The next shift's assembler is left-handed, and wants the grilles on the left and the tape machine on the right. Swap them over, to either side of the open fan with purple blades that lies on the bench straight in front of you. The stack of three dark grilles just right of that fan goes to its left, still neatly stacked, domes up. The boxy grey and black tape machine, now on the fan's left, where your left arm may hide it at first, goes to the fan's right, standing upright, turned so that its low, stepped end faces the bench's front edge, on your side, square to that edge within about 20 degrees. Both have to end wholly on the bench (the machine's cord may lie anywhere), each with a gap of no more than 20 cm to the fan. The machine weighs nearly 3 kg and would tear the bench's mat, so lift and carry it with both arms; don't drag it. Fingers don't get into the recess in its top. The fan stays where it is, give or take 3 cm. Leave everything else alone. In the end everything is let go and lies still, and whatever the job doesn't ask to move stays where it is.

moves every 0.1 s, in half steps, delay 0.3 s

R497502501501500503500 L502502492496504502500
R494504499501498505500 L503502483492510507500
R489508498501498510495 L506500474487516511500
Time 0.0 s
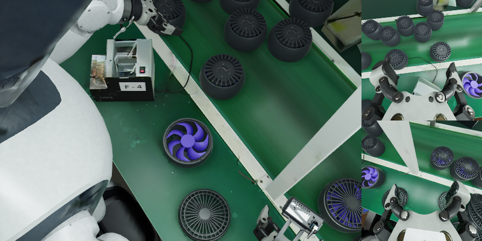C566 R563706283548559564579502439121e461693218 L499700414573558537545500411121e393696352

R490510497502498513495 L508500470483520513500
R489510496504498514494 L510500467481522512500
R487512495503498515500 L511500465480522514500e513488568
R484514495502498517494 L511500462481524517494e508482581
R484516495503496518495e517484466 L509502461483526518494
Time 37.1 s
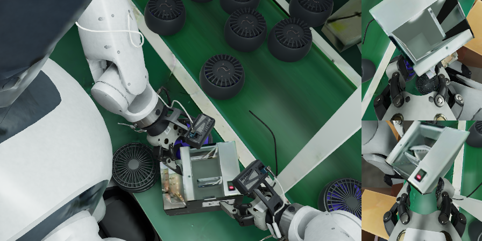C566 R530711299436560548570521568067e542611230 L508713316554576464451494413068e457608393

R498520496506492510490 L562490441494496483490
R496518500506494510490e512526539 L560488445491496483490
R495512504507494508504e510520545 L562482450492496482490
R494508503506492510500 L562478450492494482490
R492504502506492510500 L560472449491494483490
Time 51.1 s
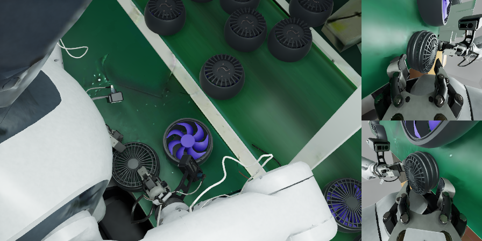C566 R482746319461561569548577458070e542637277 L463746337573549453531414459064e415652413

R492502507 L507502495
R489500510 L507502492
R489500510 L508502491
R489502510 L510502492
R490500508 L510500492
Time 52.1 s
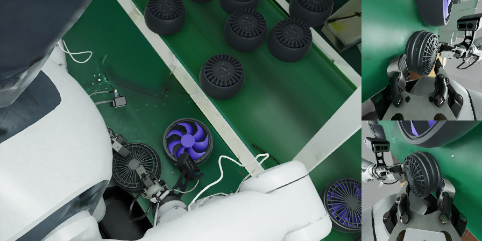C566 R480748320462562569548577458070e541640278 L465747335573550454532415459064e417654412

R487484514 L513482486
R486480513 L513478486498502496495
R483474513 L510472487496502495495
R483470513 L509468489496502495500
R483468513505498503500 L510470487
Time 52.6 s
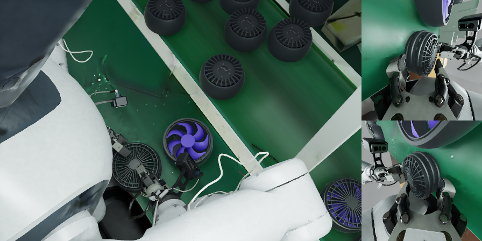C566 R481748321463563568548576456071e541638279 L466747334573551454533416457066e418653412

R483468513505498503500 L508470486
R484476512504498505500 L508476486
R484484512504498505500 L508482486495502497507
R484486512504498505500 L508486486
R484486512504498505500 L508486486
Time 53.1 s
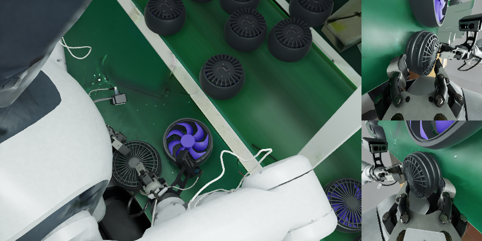C566 R480744321464563568549575456072e541635279 L466743334573551455532416457065e417650414

R484488512504498505500 L508486486
R482488510504498505500 L508486486
R484486512504498505500 L508486486
R484486512504498505500 L508486486
R482488510504498505500 L508486486
R482488510504498505500 L508486486
R484486512504498505500 L508486486
R484486512504498505500 L508486486
R482488510504498505500 L508486486
R477484519504496505500 L502484492
R473480526506496506500 L498480499
R467476536506494506500 L492478509498500496500
R464478542504494505500 L489478515
R462476550505494503500 L487478522495498497500
R459476555505492503500 L486478529495498497500
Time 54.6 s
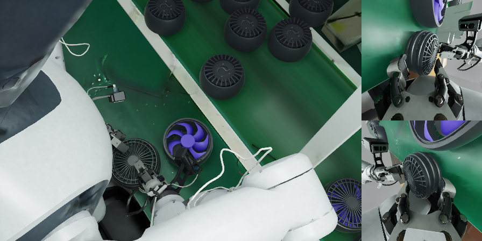C566 R479743323463563568549576457072e541634279 L465742336573551455532415458065e415648415

R457474561504492505500 L483478534498498496500
R457474565504492505500 L482478538498496496500
R457476565505492503500 L484480539
R459480566507492504500 L484484539498498496500
R458480568507492504500 L486486543498498496500
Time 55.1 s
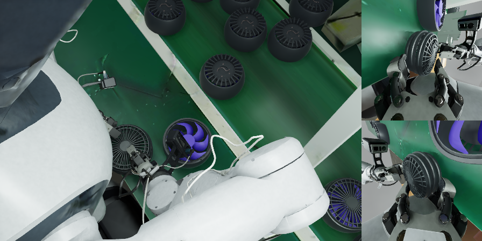C566 R474740333460563566550576458072e538632285 L459739346575550457534415459065e407642417

R458482568505492503500 L486488543498498496500
R459484566504492505500 L490490545499496497500
R459486566504492505500 L490492545
R461488567504492505500 L493494547498498496500
R462488566504492505500 L495496548498496496500
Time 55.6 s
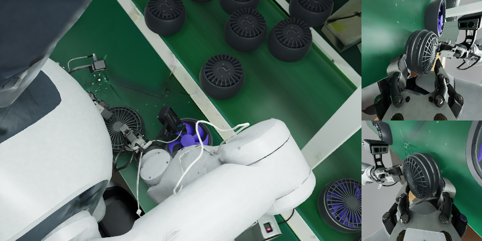C566 R469739347458563565552576460072e534632291 L453738359577550460535415461065e399636418

R463492567504492505500 L495498548
R463494567504492505500 L497500549499496497500
R466496566504492505500 L500502548
R467498564504492505500 L501504547499496497500
R469500561504494505500 L503508546e486506496
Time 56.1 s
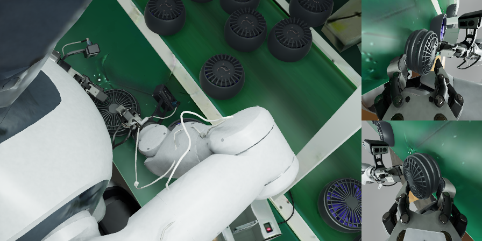C566 R466740362455563563554576463072e529634297 L449739372578550463537415462065e394632418

R468502558504494505500e482538510 L502510540497498498500e484510495
R471504550504494505500e485538505 L507508536
R473504542503496506500 L509508528499498497500
R476504530 L512508516
R476504521 L511506509e493514496
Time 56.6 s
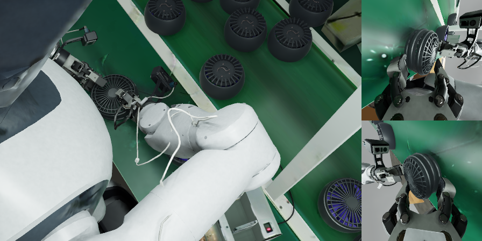C566 R464743376452563561555576466072e525640301 L447742385579550466538415464064e391633417

R477502512 L511506502e487516495
R476502505e500524493 L510504499
R479502500e504524489 L506504497
R484502500 L506504497
R491502499 L504504500
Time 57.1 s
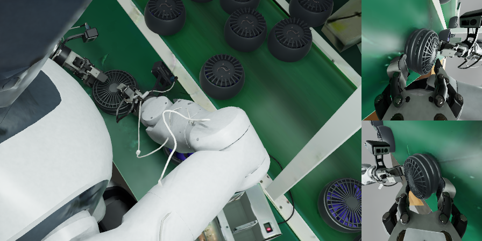C566 R464746381451562561556576467072e523645301 L446746390579551467539415464064e390636417

R495500497 L501504503e482512494
R500500493 L495502504e475508492
R503500490 L493500508
R507496488 L489496510
R512494488e516498484 L488494509
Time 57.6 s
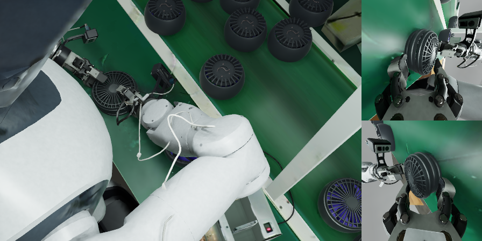C566 R463747380450561562554578468071e524648299 L446747391580549466537414464062e389638416

R513488494e516494484 L489488510
R511482497 L490484508e464488490
R503488499 L497490505e470494492
R502494501 L501496503
hold
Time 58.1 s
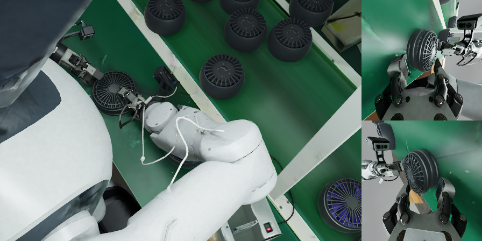C566 R465746377449561561554578468070e526647297 L443746392580549465537414464062e386637416

hold
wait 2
R503480499 L498486503
R505462499 L497474505501498498500
R514436496 L493460519502496497500
R519420491 L489454526504496498500
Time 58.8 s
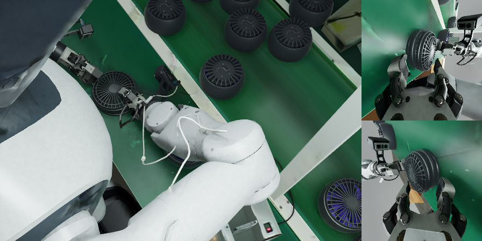C566 R465744377449561561554578468070e528645296 L443744393580549465537414464062e381635414

R522424490 L490462536507494495500
R518440492 L494474534506494494500
R516456493 L492484525505496496500
R511464493 L494486522
R507476495 L495490516
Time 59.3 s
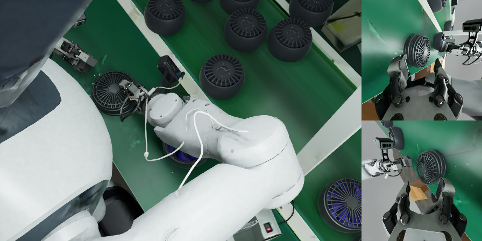C566 R469729375449561561554578468070e533633293 L440736398582548469536415463062e371629410

R506480497 L497494517504498498500
R506482494 L498496515
R506484497 L497496512
R505486496 L497496512501498498500
R504488498 L499496513
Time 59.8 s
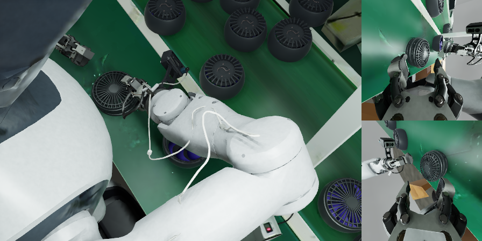C566 R471722373449560561554578468070e535627289 L439733402584547472535415461062e367628408

R504488498 L497498510503498499500
R504488498 L497498510
R504490498 L499498509
R501494498 L500498507
L500498504
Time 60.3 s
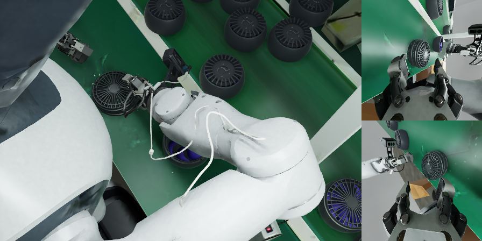C566 R472718372449560561554578468070e536624288 L438733404584547474535415460062e366628408

hold
hold
hold
hold
hold
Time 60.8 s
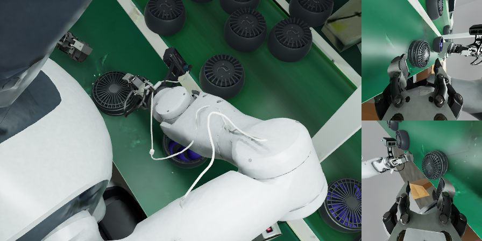C566 R473717372449560561554578468070e536623287 L437732405584547474535415460062e366628408

hold
hold
hold
hold
hold
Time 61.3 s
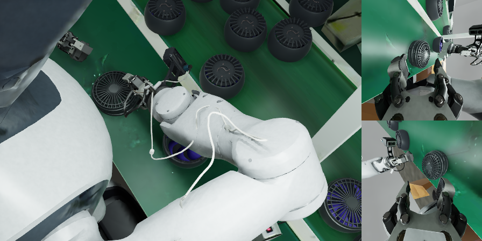C566 R472717372449560561554578468070e536623287 L438732405584547474535415460062e366628408

hold
hold
hold
hold
hold
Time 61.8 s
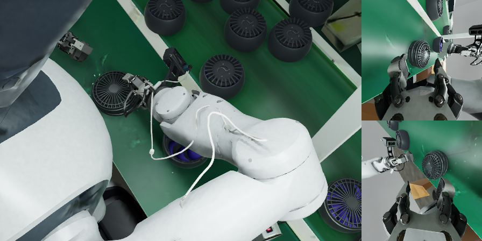C566 R472717372449560561554578468070e536623287 L438732405584547474535415460062e366628408

done
